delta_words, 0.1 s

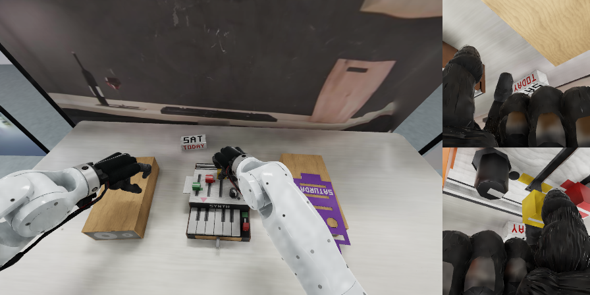R -12 504 345, -55 84 -3, -2 -5 -100, 14, tips 0 -128 181, -7 -161 180, -4 -125 121, 9 -128 111, 20 -126 100. L -241 466 286, 42 91 -3, 9 -1 100, 32, tips 0 120 187, -4 168 185, 1 124 124, 13 124 111, 23 124 101. Camera 613, -1 74 67, 100 1 0

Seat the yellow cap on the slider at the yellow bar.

R down 5 tipaway 0 close 14t500500500i500500500 L open 4t500500500i500500500
